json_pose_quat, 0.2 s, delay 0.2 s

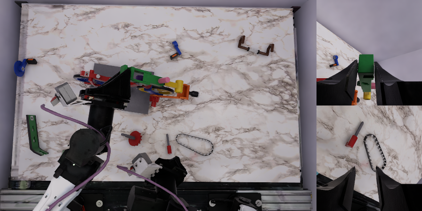R 175 -54 137, 60 2 -80, 67 -56 48, 36. L 425 87 320, 99 -13 -1, -6 -53 85, 24. Camera 301 0 853, 8 -1 -100, 0 -100 1
{"right": {"position": [0.175, -0.054, 0.137], "rotation": [0.136, 0.838, 0.446, 0.283], "gripper": 0.036}, "left": {"position": [0.425, 0.087, 0.320], "rotation": [0.380, 0.642, 0.304, 0.592], "gripper": 0.024}}

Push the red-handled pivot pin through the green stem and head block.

{"right": {"position": [0.169, -0.050, 0.114], "rotation": [0.064, 0.895, 0.284, 0.337]}, "left": {"position": [0.426, 0.087, 0.320], "rotation": [0.381, 0.639, 0.306, 0.595], "gripper": 0.000}}
